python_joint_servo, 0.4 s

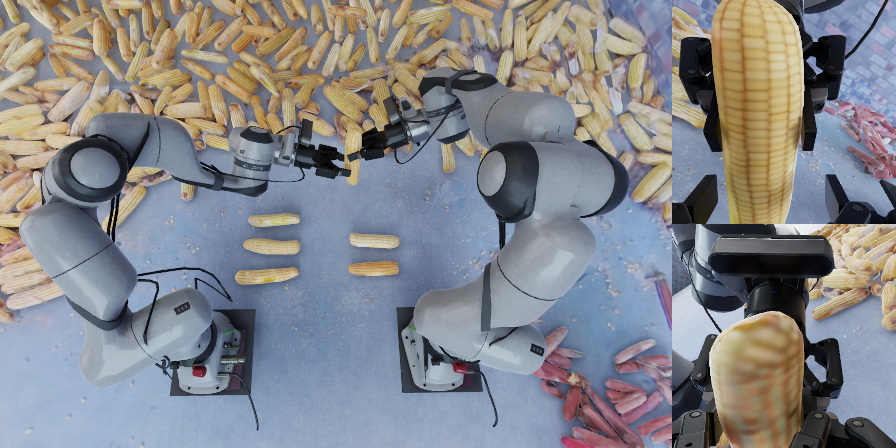R joints -22 29 23 -116 60 104 -110, 513 -96 275, -21 93 -32, 86 2 -50, 51. L joints 32 54 -57 -118 -60 140 110, 487 -92 238, -15 -96 -22, -87 2 50, 78. Camera -9 -48 1165, 32 0 -95, -1 -100 0
right.servo_j([-0.378, 0.512, 0.393, -2.031, 1.055, 1.822, -1.914])
right.gripper.move(0.051)
left.servo_j([0.551, 0.937, -0.996, -2.065, -1.056, 2.441, 1.918])
left.gripper.move(0.078)

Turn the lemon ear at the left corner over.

right.servo_j([-0.377, 0.511, 0.392, -2.032, 1.055, 1.823, -1.914])
right.gripper.move(0.011)
left.servo_j([0.533, 0.960, -0.997, -2.047, -1.064, 2.455, 1.926])
left.gripper.move(0.034)
